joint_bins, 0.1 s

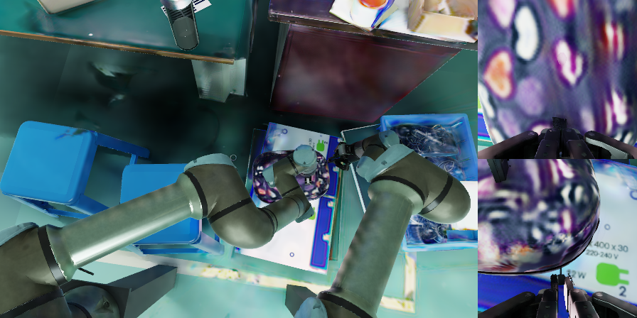R joints 62 18 49 -142 -72 51, 616 -379 189, -7 40 -91, 99 16 -1, 10. L joints 35 22 34 -159 -97 26, 530 -266 236, 4 -25 -97, 99 15 0, 1. Camera 230 1 1530, 24 3 -97, 14 -99 1

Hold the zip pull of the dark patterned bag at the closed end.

128 128 127 128 128 128 0 128 128 128 128 128 128 0
